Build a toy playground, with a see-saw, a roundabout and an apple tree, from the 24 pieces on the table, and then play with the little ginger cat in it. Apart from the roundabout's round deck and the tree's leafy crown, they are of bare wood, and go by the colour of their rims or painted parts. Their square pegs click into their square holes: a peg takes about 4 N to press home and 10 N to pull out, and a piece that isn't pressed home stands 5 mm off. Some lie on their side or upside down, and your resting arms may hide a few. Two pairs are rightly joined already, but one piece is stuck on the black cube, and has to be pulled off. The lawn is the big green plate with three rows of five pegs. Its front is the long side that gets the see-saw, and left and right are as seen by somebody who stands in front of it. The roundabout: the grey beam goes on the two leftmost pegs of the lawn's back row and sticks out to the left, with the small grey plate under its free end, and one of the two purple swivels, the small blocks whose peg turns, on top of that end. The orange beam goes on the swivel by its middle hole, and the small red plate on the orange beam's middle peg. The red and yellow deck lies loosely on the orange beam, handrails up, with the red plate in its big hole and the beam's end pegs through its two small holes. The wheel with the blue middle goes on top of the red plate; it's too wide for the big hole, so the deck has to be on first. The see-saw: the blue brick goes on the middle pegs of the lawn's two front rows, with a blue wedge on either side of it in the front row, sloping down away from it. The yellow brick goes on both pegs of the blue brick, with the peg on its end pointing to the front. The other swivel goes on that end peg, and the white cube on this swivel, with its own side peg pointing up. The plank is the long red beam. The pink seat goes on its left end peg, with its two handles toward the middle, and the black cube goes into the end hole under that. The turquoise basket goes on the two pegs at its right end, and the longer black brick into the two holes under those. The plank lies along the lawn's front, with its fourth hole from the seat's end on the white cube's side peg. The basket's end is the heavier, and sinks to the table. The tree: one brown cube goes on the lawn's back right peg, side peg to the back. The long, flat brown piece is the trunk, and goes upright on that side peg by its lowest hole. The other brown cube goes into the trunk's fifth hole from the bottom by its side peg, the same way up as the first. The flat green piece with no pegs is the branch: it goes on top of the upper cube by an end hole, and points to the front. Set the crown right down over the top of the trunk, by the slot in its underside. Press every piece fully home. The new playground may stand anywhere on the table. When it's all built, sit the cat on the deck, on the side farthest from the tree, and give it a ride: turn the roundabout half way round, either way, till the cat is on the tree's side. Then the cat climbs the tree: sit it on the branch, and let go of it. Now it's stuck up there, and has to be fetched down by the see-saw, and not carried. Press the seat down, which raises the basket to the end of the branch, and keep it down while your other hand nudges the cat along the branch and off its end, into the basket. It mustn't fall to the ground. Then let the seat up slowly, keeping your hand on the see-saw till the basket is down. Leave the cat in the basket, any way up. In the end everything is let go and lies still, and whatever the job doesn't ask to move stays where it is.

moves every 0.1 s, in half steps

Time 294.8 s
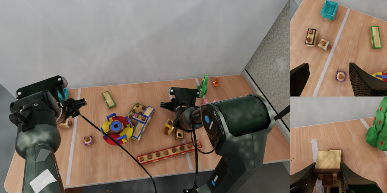C553 R537654359510560579599499488031 L434616319475586545588500548059

R497482492506500499490
R498482496506500499490
R500482498506500501490
R500482498506498499490
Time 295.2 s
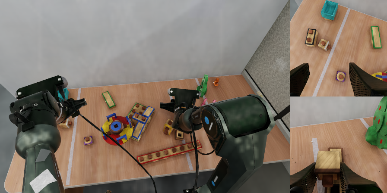C553 R537654358511560580599499487031 L434616319475586545588500548059

R500482498506498499490
R500482500506498499490
R500482502506500499490
R499484506506500501490
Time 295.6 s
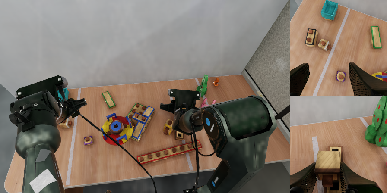C553 R537654357510560579599499487031 L434616319475586545588500548059

R499484508506500499490
R501484510506500499490
R501484510506500499490
R501486508
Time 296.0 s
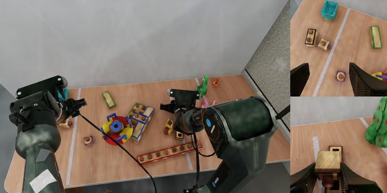C553 R537653357510560580599499488031 L434616319475586545588500548059

R501488508
R501490508
R501492508
R501492506
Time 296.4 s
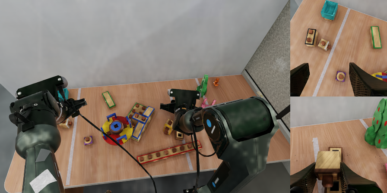C553 R537653357510559580599499488031 L434616319475586545588500548059

R501494506
R500496504
R500498504
hold
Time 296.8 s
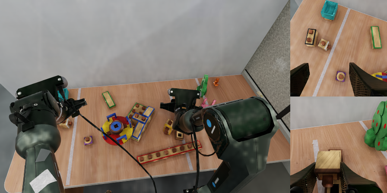C553 R537652358511558581599499488031 L434616319475586545588500548059

hold
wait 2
R511500513
R519500526
R524502537
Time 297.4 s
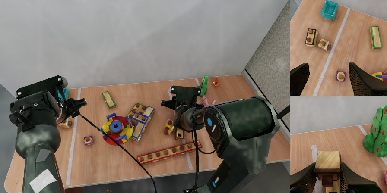C553 R539650361511556582599499487031 L434616319475586545588500548059

R526510539
R517516532494500501490
R512518523494500501490
R503518512494500501490
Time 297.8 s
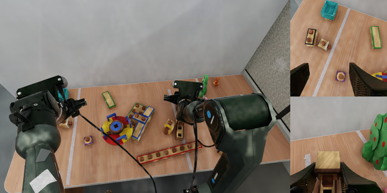C553 R542650367511556582599499487031 L434616319475586545588500548059

R499518506494498501490
R498518502494498501490
R498516498
R498516496
